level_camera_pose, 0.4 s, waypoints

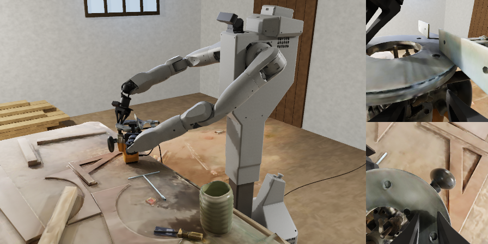R -379 724 1986, -22 86 -47, -91 -1 41, 21. L -283 779 1930, -3 3 100, 100 0 3, 44. Camera 990, 0 34 94, 100 0 0
R405681746478586453409499541021 L429695733497503600600500503044

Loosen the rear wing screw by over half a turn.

R406683747479587455409499541020 L429695732494503600600500506046
